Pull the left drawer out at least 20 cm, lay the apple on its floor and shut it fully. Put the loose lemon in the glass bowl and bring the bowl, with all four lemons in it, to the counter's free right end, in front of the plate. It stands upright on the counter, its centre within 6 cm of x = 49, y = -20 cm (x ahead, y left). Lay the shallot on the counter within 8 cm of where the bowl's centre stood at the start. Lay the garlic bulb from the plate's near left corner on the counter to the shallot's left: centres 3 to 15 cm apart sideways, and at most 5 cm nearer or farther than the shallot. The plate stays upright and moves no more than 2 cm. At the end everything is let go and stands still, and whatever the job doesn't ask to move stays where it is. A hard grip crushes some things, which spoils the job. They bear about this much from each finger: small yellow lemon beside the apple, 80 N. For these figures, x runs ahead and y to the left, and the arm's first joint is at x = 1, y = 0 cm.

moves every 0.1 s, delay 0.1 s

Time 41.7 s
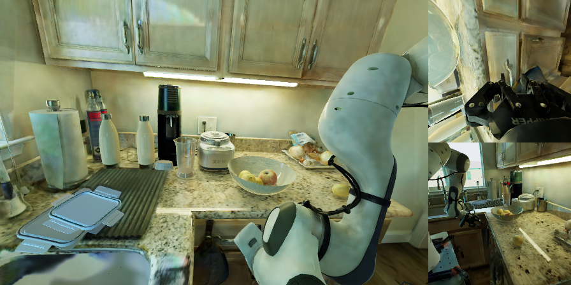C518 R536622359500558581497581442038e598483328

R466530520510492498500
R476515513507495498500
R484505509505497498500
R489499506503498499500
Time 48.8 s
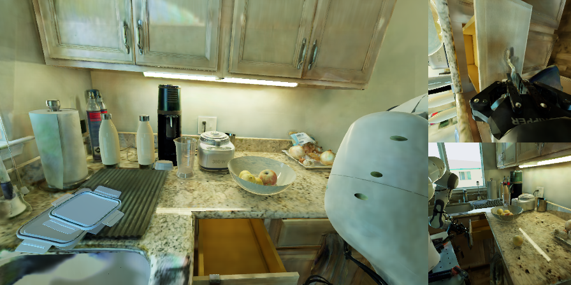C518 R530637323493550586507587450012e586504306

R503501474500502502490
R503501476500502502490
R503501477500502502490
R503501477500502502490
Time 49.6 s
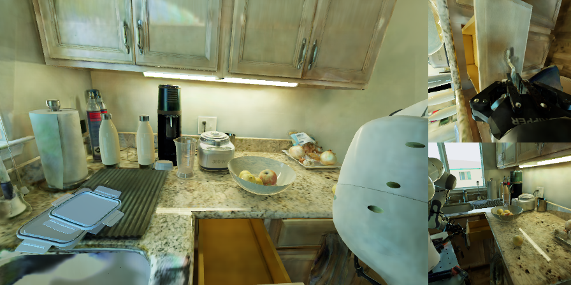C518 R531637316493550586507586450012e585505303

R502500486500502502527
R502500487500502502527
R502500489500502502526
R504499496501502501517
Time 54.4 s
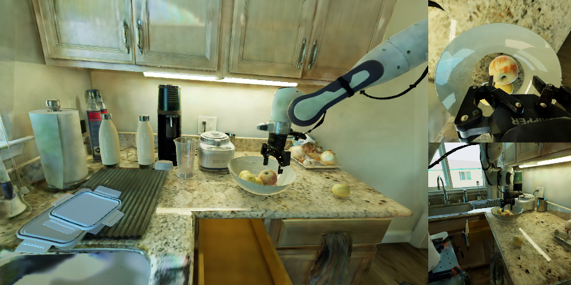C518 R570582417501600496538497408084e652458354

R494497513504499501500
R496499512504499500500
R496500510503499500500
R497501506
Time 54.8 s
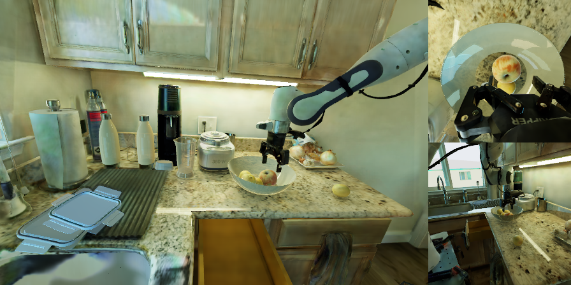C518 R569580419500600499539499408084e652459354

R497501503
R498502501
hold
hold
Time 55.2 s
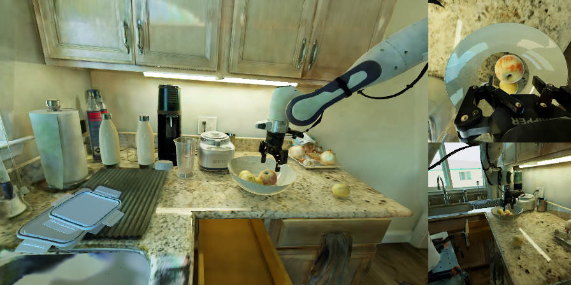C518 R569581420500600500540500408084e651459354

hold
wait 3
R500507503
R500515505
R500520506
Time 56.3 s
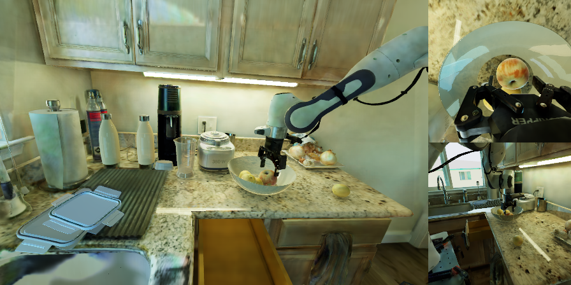C518 R569588422500600500540500408084e650463357

R498520501
R498513501
R499512501
R500511501
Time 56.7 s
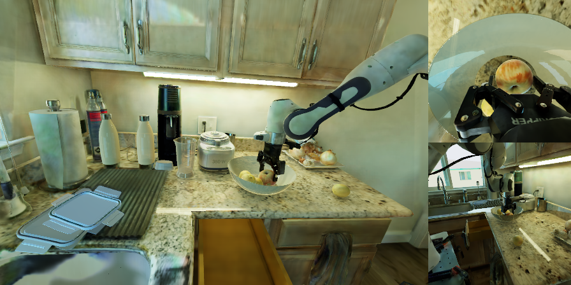C518 R569593421500600500540499408084e649466359

R501511501
R500509500
R500508500
R501508499
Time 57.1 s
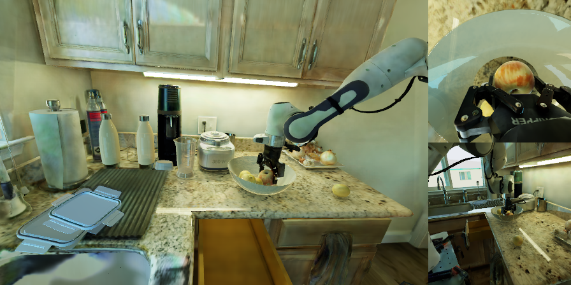C518 R569596421500600500540500408084e648468360

R501509499
R502509498
R502507498
R502506498
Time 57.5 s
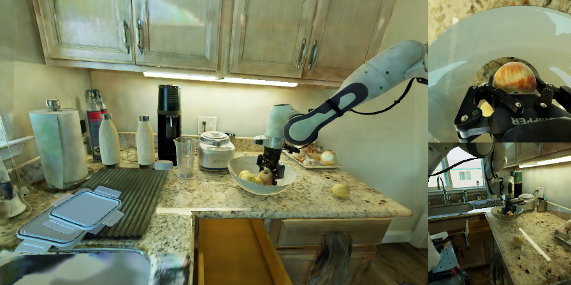C518 R569598421500600500540500408084e648468360

R502505498
R502505498
R502504497
R502504497
R502504497500500500460
R502503497500500500460
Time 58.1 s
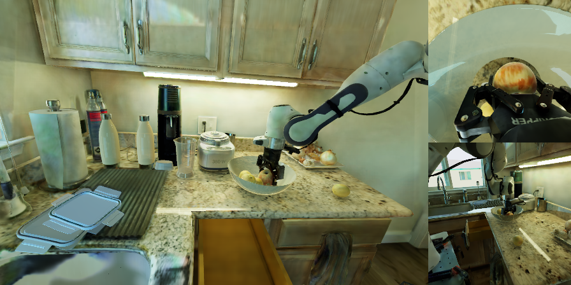C518 R569598421500600500539500408083e648469360

R502503497500500500460
R502504497500500500460
R502503497499500500460
R502503497
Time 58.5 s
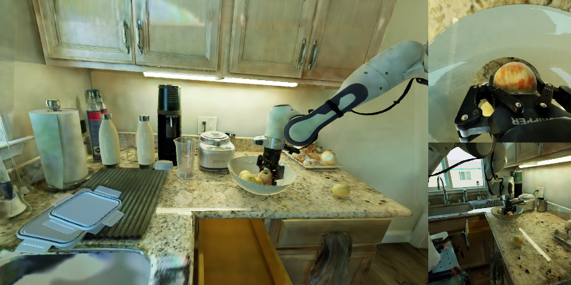C518 R569598422500600500539500408082e648468360

R502503497
R502503497
R502503497
R502503497
R502503497
R502503497
R502503497
R502503497
R502503497
R502503497
R502503497
R502488497
R502474497
R502447497
R502422497
R500404486499501499490
R499396475500501499490
R492415452501511499490
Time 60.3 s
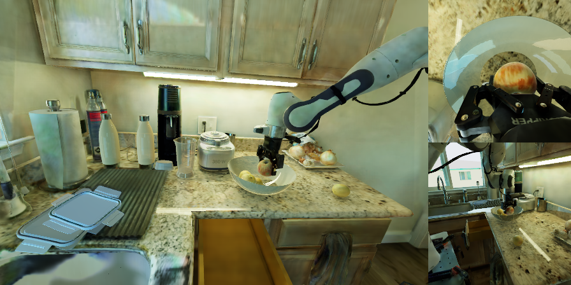C518 R566583422498600501536501407082e650462356

R487436433502521499490
R483462417502529499490
R480478410503533500490
R477486409504534501490
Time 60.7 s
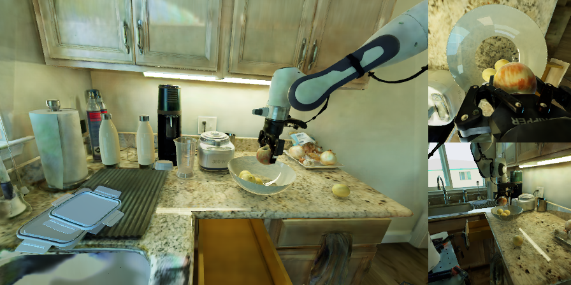C518 R558566406496600502516503401082e648449343

R476488411505535502490
R476487414505535502490
R476486417506536502490
R476486419506536502490
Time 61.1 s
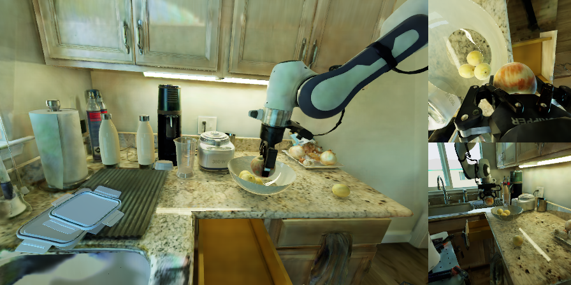C518 R546566379496600506482505402082e643443331

R475487421506537502490
R476496429507537502490
R477504437508538503490
R480524450507532502490
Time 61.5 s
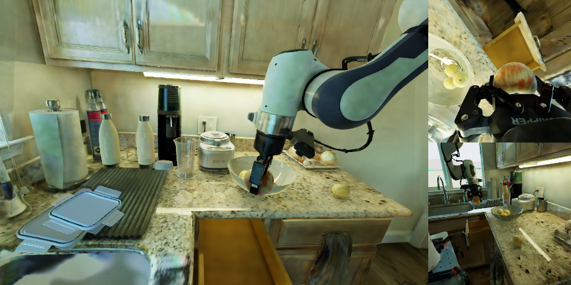C518 R535565353497599511447508416082e636441323

R481541460505525502490
R484563478502516501490
R486579492500509500490
R488587507499504500490
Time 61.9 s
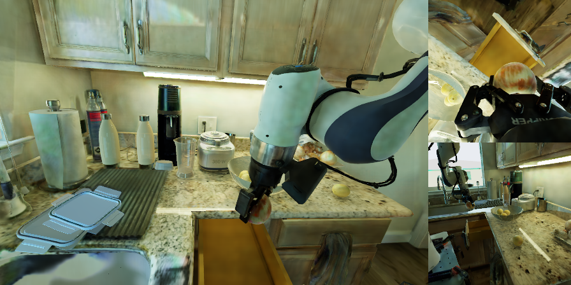C518 R531578340498598518428511432082e627445322

R489591515
R489590519
R488588519
R486583518
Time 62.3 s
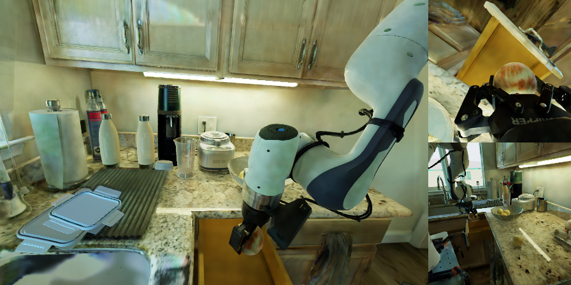C518 R531606342499599517426511433082e615460331

R485579517
R485564515
R485551514
R485535512
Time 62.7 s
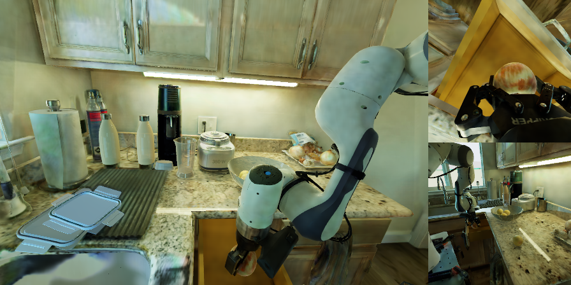C518 R531630346500599516427511433082e605478335

R486524511
R487517510
R489514509
R490507507
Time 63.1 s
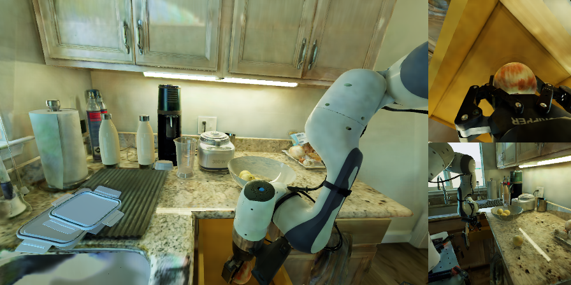C518 R530640348500599516427511433082e601487336

R491502506
R492497505
R493496504
R494496504
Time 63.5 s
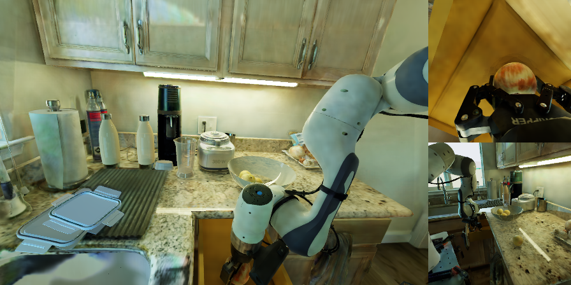C518 R529643349499599516427511433082e601489336

R495496503
R496496503501501500514
R497497502
R499497502
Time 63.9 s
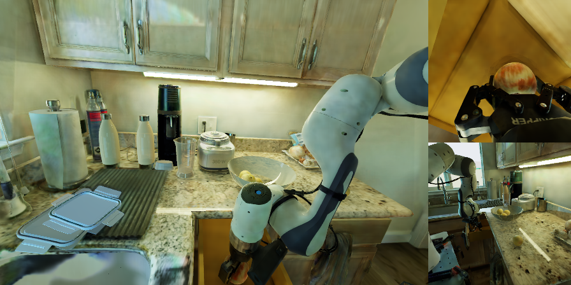C518 R527642349499599517426510433083e600489336

R501498501
R503499500
R504500499
R504500499
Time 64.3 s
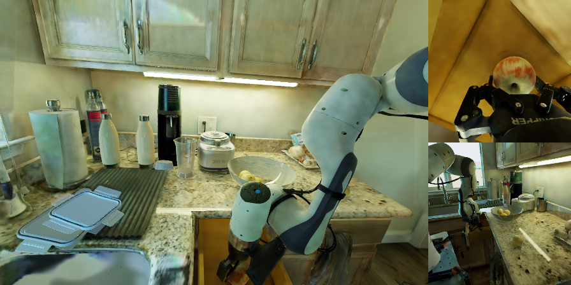C518 R527642350498598517426510433084e600489336

R503500499
R503500499
R502499499
R502499499
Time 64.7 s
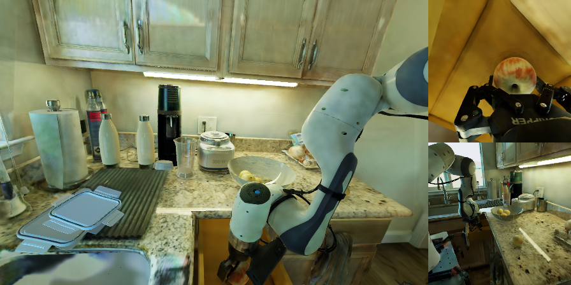C518 R527642350499598518426511434084e600489336

R502499499
R502499499
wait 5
R501489498
R501480497
R501469495
R501462494
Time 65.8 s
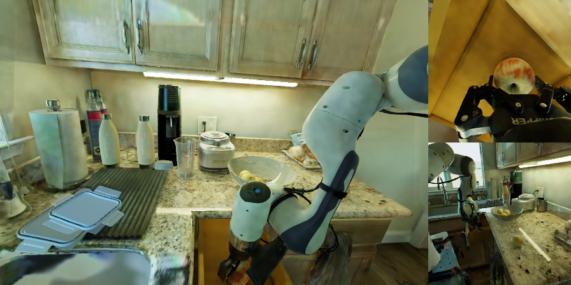C518 R527640349499598518426511434084e601487336

R502449492
R504439491
R505434491
R506433491
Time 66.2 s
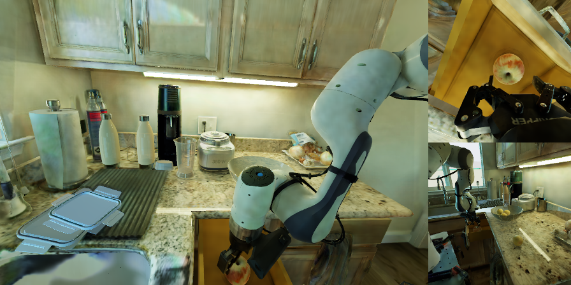C518 R526626346499598518424511435084e604477334

R507445493
R507458495500497500500
R506476498499497500500
R504489500499497500500
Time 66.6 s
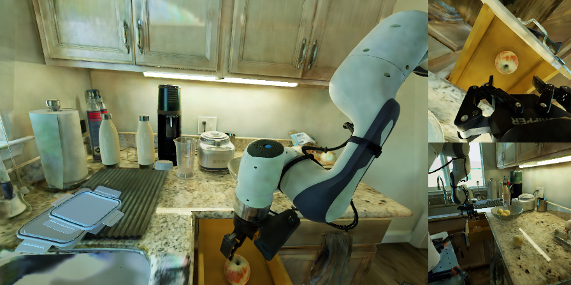C518 R527610344500598518425512435084e610465331

R502496501
hold
R497499501
R495498502
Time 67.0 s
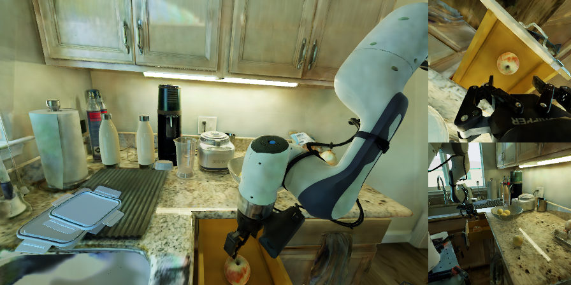C518 R529609343500598518425512435084e611463330

R495498502
R495499502
R496499501
R496500500
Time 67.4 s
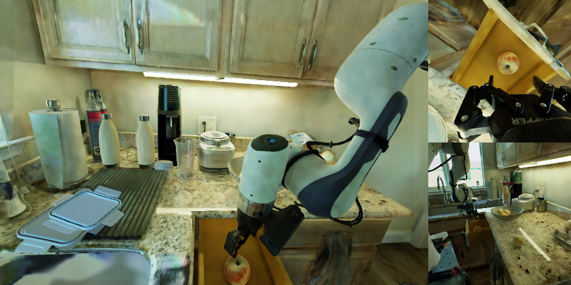C518 R529608344500598518426512434084e612463331

R496500500
R497501500
R497501500
R498502500
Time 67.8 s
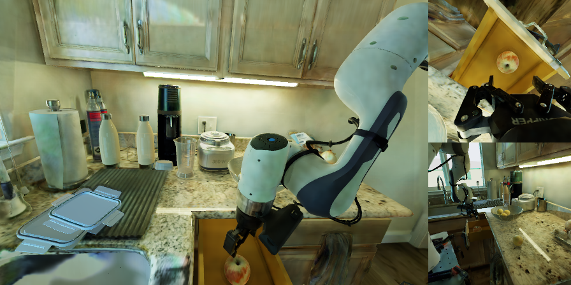C518 R528608344499598518426511433084e612463331

R499502500
R499502500
R500502500
R500502500
R500502500
R500502500
R500502500
R500502500
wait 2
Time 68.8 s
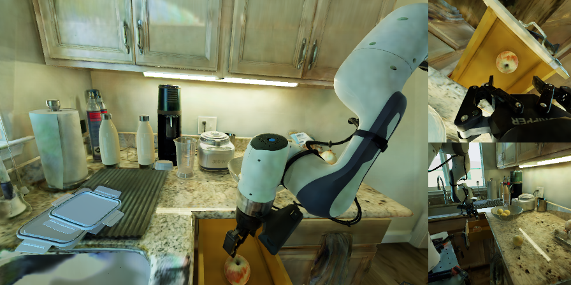C518 R528608344499598517426511433084e612463331

hold
hold
hold
R501499487505496497460
R504498474510491495460
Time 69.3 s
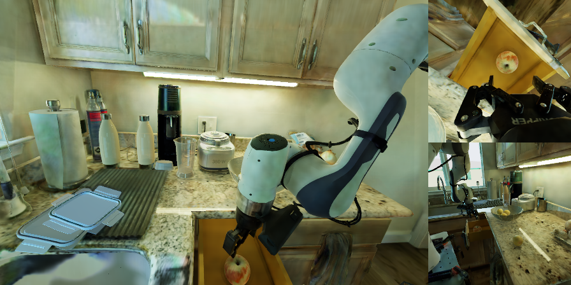C518 R528608344499598517426511433082e611463330

R506498461516486492460
R510496455520485490463
R510494468517490492473
R511492472518490493483
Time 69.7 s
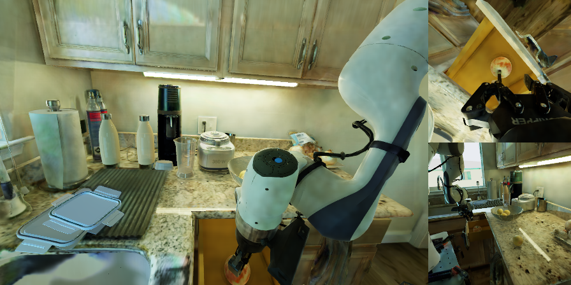C518 R528610331503596527438523425047e607463323

R511492476519489492492
R511493472522487492500
R509495465523486491500
R507498461523485492500
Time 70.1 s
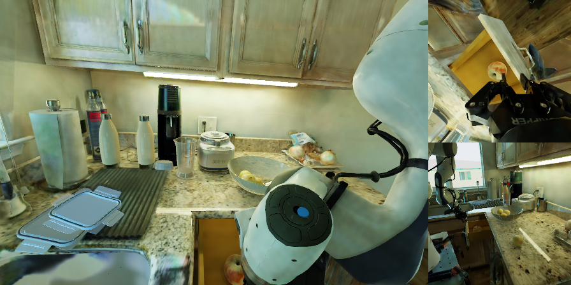C518 R530610320506590542451540422034e603464312

R504502461523484492500
R500502477518489495500
R498506480518489495500
R497509482519488495500
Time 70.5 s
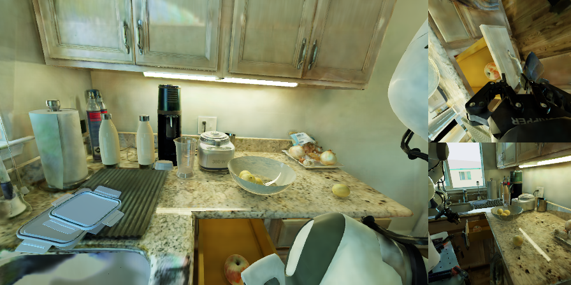C518 R533611306507581559468557424034e598467300

R496516484521486494500
R496523484522484493500
R494532493522483492500
R492538501522483492500
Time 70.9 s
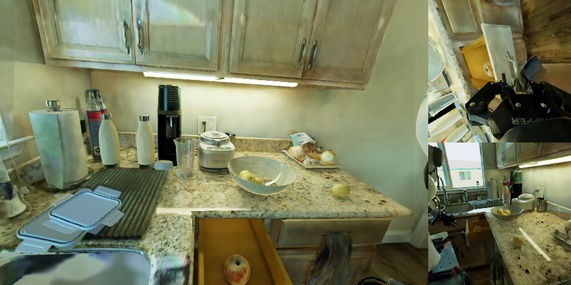C518 R534616300503569572484572432034e593475291

R490541513521484492500
R488541520520485493500
R486535529514489495500
R485529535510494498500
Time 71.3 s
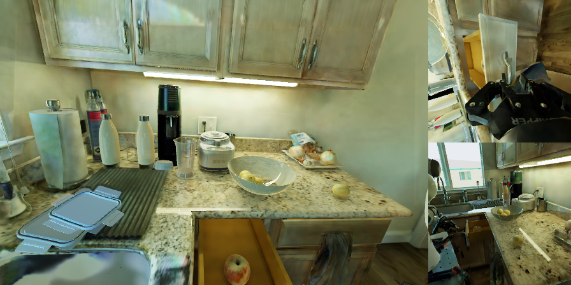C518 R535629302497556583501583444034e588489283

R485519536506497500500
R485512534504498501500
R487506528
R489504523
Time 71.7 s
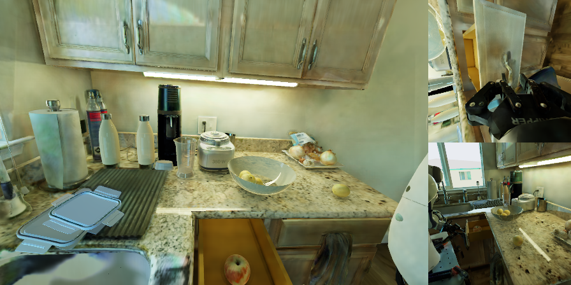C518 R533636313495550587504587450034e586498283

R491502521
R491502520
R492501523
R492500529
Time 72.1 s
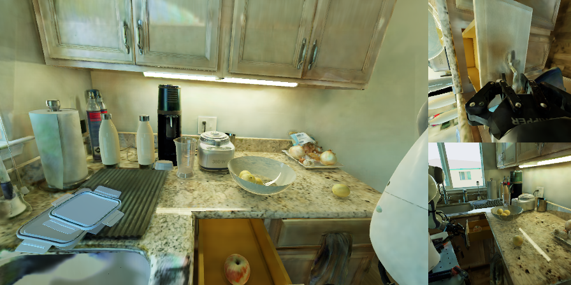C518 R532638318495550586504587450034e586499285

R492500542
R492499552
R493499552
R494498555
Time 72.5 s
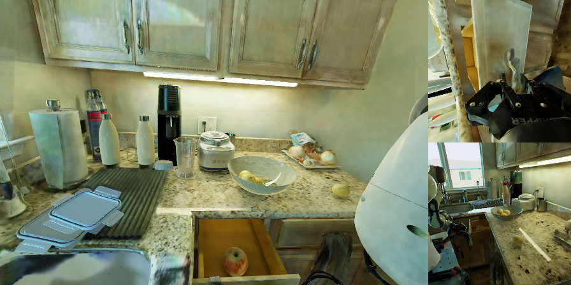C518 R531638326495550586504587450034e586499288

R494497556
R495497550
R495497550
R494496551
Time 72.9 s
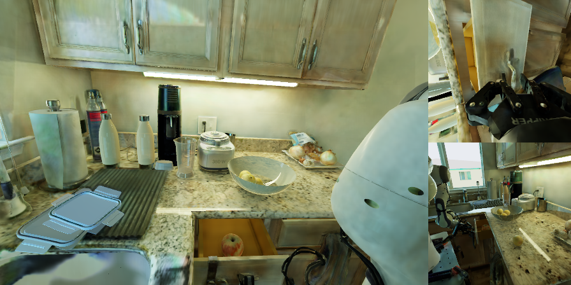C518 R530639340495550587504587450034e585499295

R494496547
R494496549
R494496552
R494496549
